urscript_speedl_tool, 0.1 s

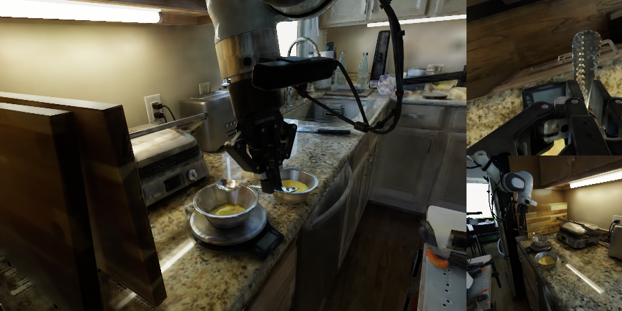R 50 202 356, 15 97 -18, -79 1 -61, 15. Camera 374, -2 39 92, 100 6 0

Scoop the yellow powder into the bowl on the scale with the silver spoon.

speedl(in_tool([-0.111, -0.151, 0.008, -0.02, -0.15, 0.01]), a=5)
rq_move(255)
